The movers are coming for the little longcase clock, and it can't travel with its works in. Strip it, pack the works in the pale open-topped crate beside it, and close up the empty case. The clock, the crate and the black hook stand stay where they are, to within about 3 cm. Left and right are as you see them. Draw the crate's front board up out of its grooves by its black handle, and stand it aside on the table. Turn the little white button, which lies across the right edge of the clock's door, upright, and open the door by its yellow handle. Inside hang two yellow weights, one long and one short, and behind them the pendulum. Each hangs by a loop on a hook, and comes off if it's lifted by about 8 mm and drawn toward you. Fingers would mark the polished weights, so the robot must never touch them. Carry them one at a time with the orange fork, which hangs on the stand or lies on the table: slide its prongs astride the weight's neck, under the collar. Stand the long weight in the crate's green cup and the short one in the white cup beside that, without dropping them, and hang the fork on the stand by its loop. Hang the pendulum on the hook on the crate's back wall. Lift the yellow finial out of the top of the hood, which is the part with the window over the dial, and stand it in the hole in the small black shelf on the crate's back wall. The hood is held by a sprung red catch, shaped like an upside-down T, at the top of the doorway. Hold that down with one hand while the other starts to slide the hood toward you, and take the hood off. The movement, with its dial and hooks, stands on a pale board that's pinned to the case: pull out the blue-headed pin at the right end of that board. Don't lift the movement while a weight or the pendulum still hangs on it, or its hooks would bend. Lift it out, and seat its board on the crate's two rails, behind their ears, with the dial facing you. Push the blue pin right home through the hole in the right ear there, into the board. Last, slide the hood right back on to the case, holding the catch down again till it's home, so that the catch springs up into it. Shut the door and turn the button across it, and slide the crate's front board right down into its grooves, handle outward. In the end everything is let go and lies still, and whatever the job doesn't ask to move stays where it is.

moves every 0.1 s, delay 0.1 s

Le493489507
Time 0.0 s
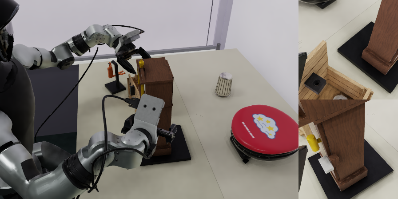C539 R504613372533533588592507462082e451614323 L495619441568540439436493424082e423611455

Le487477513
Le485466515
L501501496e489463511
L501502497497500500500e493462507
L500505499497499501500
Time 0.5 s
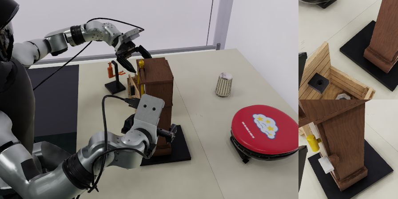C539 R504613372533533588592507462082e451614323 L495617441568541439435496424082e420601459

L499508501497499502500
L500506502
L501498503
L502496503
L502496502
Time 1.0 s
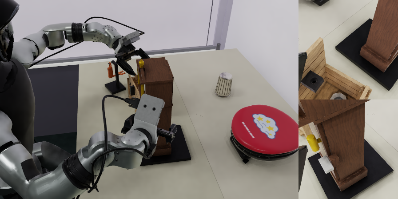C539 R504613372533533588592507462082e451614323 L495620440567541438435493425082e419597459

L502496503
L502496502
L502496502
L502496502
L502496502
L501496502
L502496502
L502496502
L502496503
L502496502
L502496502
L501497502
L501497501
L500498501
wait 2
Re497489490
Re494478481
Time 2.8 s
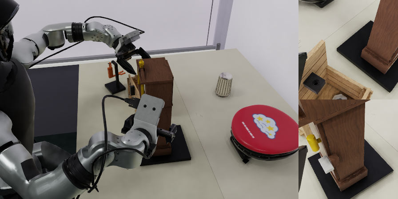C539 R505614372534534588592507462082e451611321 L495619441567541438435493424082e419596459

Re493468478
R498499505e494464483
R499500504503499501500
R499502502503500502500
R500502501
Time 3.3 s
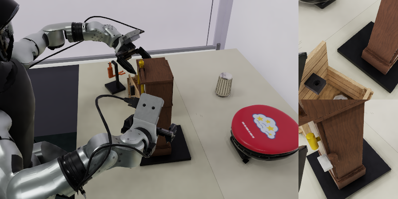C539 R504614372533534588592507463082e449601315 L495619441568540439435493424082e419596459

R502497499
R502497498
R502497498
R502496499
R502496499
R502496498
R502496499
R502496499
R502496498
R502496498
R502496499
R502496499
R502496498
R502496499
R502496499
R502496499
R502496499
R502496499
R501496499
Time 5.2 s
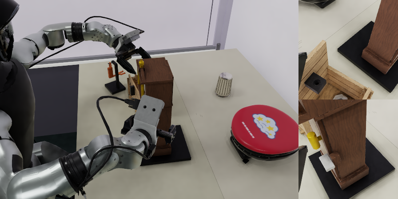C539 R504614372533534588592508462082e448602315 L495619441568541439435493424082e418596459

R501496499
R501497499
R501497499
R494501499502506497460 L495504501500493497460
R487506498503511494460 L489508502499486494460
R477508500506515491460 L485507499498482491466
R476503504507516488460 L487501494497482488485
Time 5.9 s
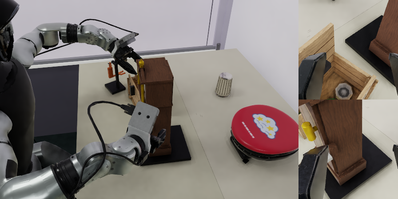C539 R501620370545532583587506451037e443604311 L491624444577540450447495415041e412595460

R478501507508517487463 L487499495498482487494
R481500508508518487478 L487500497498481487500
R485504510508519487500 L487502498498481487500
R487508511507519488500 L486505499498480487500
R490513514507519489500 L485508501499480488500
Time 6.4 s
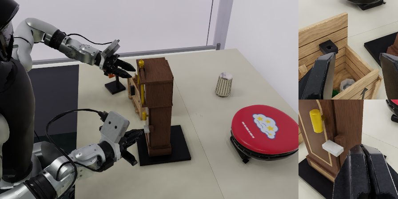C539 R493624373571515569570501428000e433614309 L484627445594525476476499403036e403594461

R492518515505519490500 L485508500499481489500
R494519516505519491500 L486511499499481490500
R494520515503518492500 L487512499499481490500
R496515509501511495500 L486519500500483492500
R496509504499504497500 L485524501501485494500
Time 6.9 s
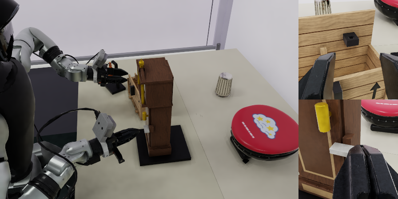C539 R491631380588501548548502412000e431629317 L479632446599510507507498400036e401604460

R496504500 L488529503502487495500
R496502501 L492529503503489496500
R496502501 L495526502503492497500
R496502502 L496522500503494498500
R496502502 L496516498502496499500
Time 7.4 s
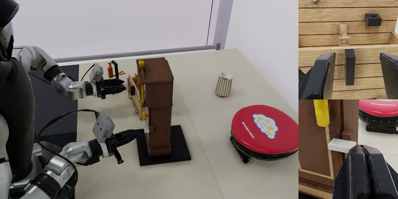C539 R492632380588500547547500412000e430630319 L477643449597503525525499403036e401617456

R495502502 L497514497501497500500
R495502502 L497512497500498500500
R495502502 L498512496500498500500
R496502502 L498511495500499499500
R496502502 L498511495501499499500
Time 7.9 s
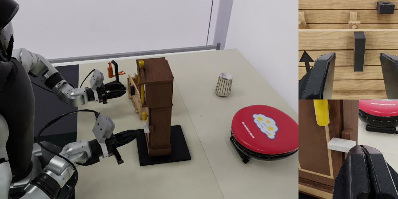C539 R492632380588500547547500412000e430630319 L476647450595501531531499405036e401623453

R496502502 L498511495501499499500
R495501502 L499509494
R495501502 L499506493
R496500502 L499503493
R496500502 L499502492
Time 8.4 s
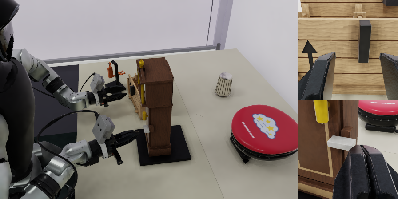C539 R491633380588500547547500412000e430630319 L476649451594500534534500406036e402625451

R496500502 L499502492
R496500502 L499502492
R497500502 L499502492
R497500502 L499502492
R497500502 L499502492
R497500502 L499502493
R497500502 L499501495
R497500502 L499501497
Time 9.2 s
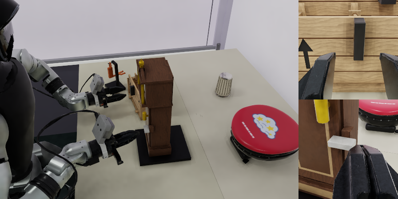C539 R491633380588500547547500412000e430630319 L476650449595500532532500405036e402625451

R497500502 L499501498
R497500502 L499501498
R498499501
R498499501
hold
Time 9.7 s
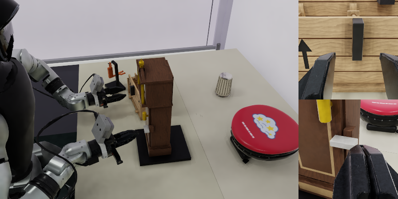C539 R491632380588500547547500412000e430631319 L476650449595500532532500405036e402625451

hold
hold
hold
hold
hold
hold
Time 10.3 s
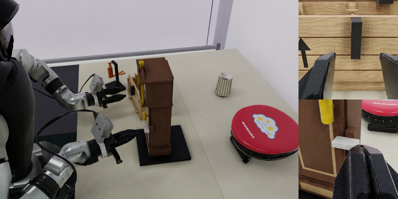C539 R491632380588500548548500412000e430631319 L476650449595500532532500405036e402626451

L508500503
L516500506
L523501510
L524501512
L516501510
L507501507
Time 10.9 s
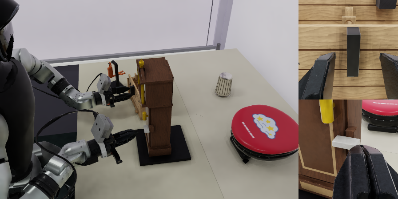C539 R491632380588500548548500412000e430631319 L483650450595500531531499405036e406627450

L502500504499498501465
L502499503499499500465
L502498503499499500478
L502498502500500499491
L502498502500499499491
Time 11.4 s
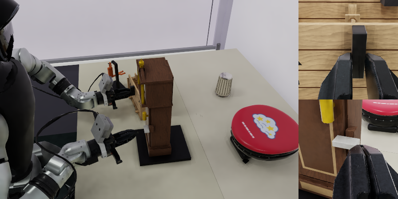C539 R491632380588500548548500412000e430631319 L483651451595501532532499405010e407626450

L502498502500499499491
R505500502 L502489502
R510500505 L502479502
R514500507 L502469501
R515502508 L502464501
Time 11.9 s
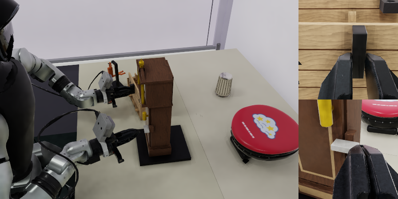C539 R493632382588500547547499412000e431631320 L483646451595501532532500405010e406623452

R516501508 L502463501
R516501508 L502462501
R511504505 L502462501
R506507502 L502461501
R503507501 L498458502
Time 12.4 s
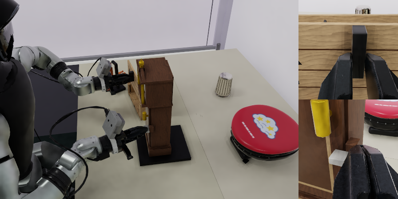C539 R498634384588501547547500412000e435632324 L483632451595502532532500405010e405614458

R501507501 L493456503
R501507501 L494466502
R501508501 L492472504
R501509501 L490473508
R500510501 L486474519500494498491
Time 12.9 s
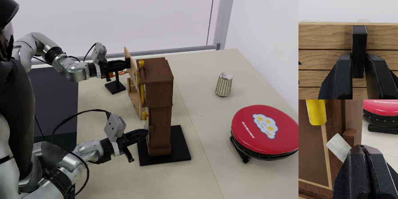C539 R498636384588500547547500412000e434633324 L479619453594503533533501405010e403602461

R500510501 L485480524498490497491
R500506502 L482488532498485497491
R501502502 L480490536499484497491
L482492535500485496491
R500499503 L482492537500485496491
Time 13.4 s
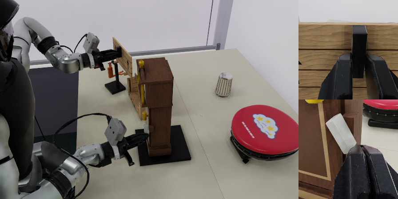C539 R498639384588501547547499412000e433634325 L471616465587503549549500413010e400591461

R500498505 L480493539500484497491
R500497507 L478494540501484498491
R499497508 L478495540501484498491
R499495508 L477496541501483498491
R499495508 L477496541501483498491
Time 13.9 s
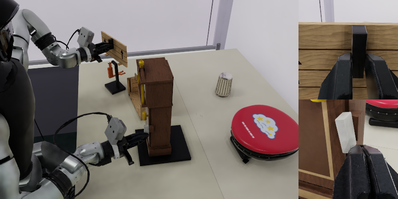C539 R498640385589502547547499411000e433634326 L462615479575502566566499425010e401585459

R500495507 L477496542501483498491
R500495506 L476495543502483499491
R500495505 L476495542502484499491
R500495505 L475495542502483499491
R500495505 L475495542502483499491
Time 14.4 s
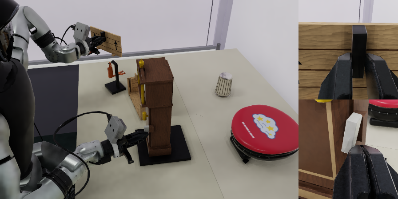C539 R498640385589502546546499411000e433634326 L453616495558503582582498442010e401583459

R500495505 L478494537502485500491
R494496500 L481498532503486499491
R488497495 L483502529503487499491
R484496493501499499524 L488513523503491499491
R485497491501501500524 L492518518504495500491
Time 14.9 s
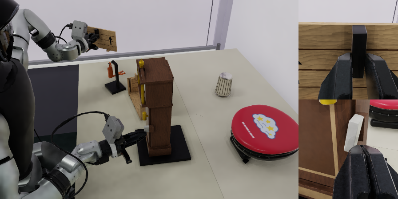C539 R495638385588500548548500412006e432634325 L445620507542504591591497458010e400588460

R491494495500505500517 L497527511504498500491
R495491500500508500500 L500527508505499500491
R497491504499509501500 L500527506505499501491
R497488506499510501500 L499527507505499501491
R497487506498510501500 L499526507505500501491
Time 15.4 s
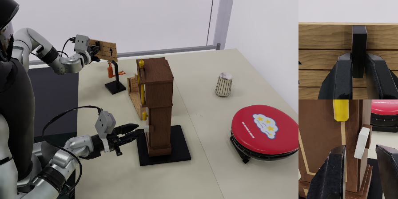C539 R492633386592499540540501408023e432635327 L445636508540504592592496460010e398604460

R497488505498510501500 L499525507504500501491
R498493502498508501500 L498515507505500502491
R498494503498508501500 L498511507504499501491
R499493503498508501500 L498508507504499501491
R498493504498507501500 L499507506503499500491
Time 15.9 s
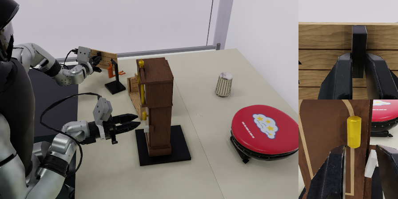C539 R491627390596499529529501404023e435637334 L445647508540504591592497460010e399615457

R498495502498506501500 L498504506504500500491
R498497502499505501500 L499503506503500500491
R499500500499503501500 L499499506503499500491
R500502499 L499498506503499500491
R500503498 L498500505
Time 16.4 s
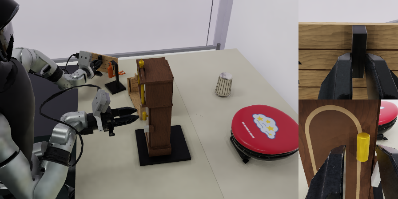C539 R491625391597499524524500403023e436638339 L445651508541503591591497459010e400619455

R500503498 L498503505
R500503498 L498501505
R500503498 L497498506
R500503498 L497498505
R500503499 L497497505
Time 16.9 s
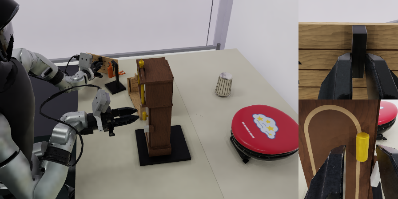C539 R491625391597499524524500403023e436638339 L445652508541502591591498459010e401621454

R500502499 L497497504
R499502500 L497497504
R499502500 L497497504
L497497505
L497497505
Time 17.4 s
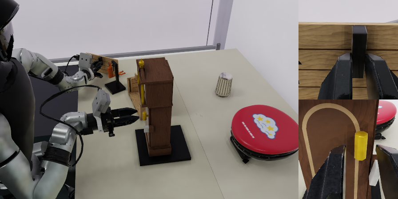C539 R491625391597500524524499403023e436638339 L445652509541502591591498459010e401621454

L498497504
L498497504
L498497504
L498498504
L498497504
L498497503
L498497503
L498497503
L498497504
L498497504
L498497503
L498497503
L499497503
L498497504
L498497504
L499497503
L498497503
R506500501 L499497503501499500523
R512500502 L499497503501499500523
R518500502 L498497503501499500518
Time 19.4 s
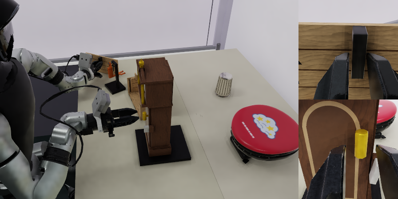C539 R492626391597500523523499403023e437637339 L445652509541501591591498459029e401621454

R519499502 L499497503
R513499501 L499497503
R507499500 L498497504
R503498500501501500495 L498497503
R502497501501501499495 L499497503
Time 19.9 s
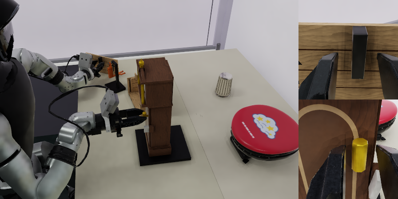C539 R496626391597501523523499403022e439637340 L445652509541501591591498459031e401621454

R502497500501501499494 L499497503
R502497500501501499494 L498497504
R502497500501500499494 L498497503
R502497500500500499495 L499497503
R502497500500500499495 L499497503
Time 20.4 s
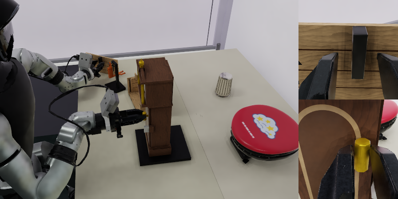C539 R496626391597501523523500403012e438637340 L445652509541501591591498459031e401621454

R502497500500501499495 L498497504
R502497500500500499495 L498497503
R502497499500500499495 L499497503
R494497501500499499507 L495498496
R487497503500498499500 L492497489
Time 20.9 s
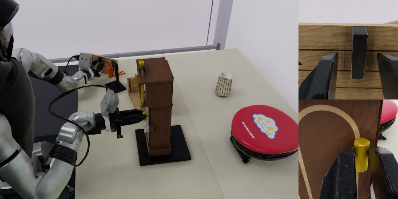C539 R496626391597501523523500403011e438637340 L444653508540502592592498460031e401621454

R479497507500496499500 L492496480
R477498510500495499500 L494495476502502500500
R479498511500495499500 L498495471502509500500
R481498513500495499500 L502494469502516500500
R488498510501496499500 L507492468501520500500
